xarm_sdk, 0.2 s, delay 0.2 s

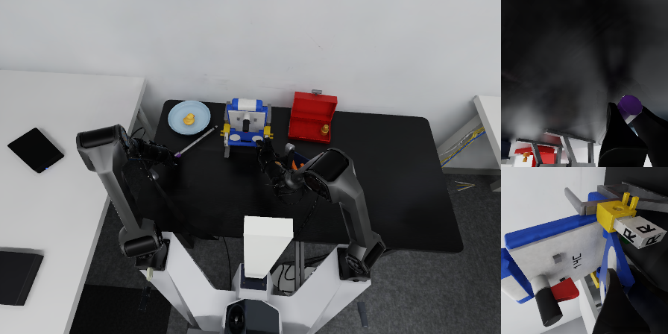R 388 -7 140, 88 34 -33, -35 1 -94, 14. L 376 329 31, 37 -33 -87, 68 73 1, 20. Camera -150 14 988, 46 1 -89, 5 -100 2
right.set_servo_cartesian([388.3, -7.4, 139.9, -109.4, 7.2, -71.4])
right.set_gripper_position(116)
left.set_servo_cartesian([376.2, 329.1, 31.1, 179.2, 30.0, 136.9])
left.set_gripper_position(169)

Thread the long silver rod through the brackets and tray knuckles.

right.set_gripper_position(0)
left.set_servo_cartesian([373.4, 325.5, 49.8, 180.0, 30.9, 137.4])
left.set_gripper_position(74)
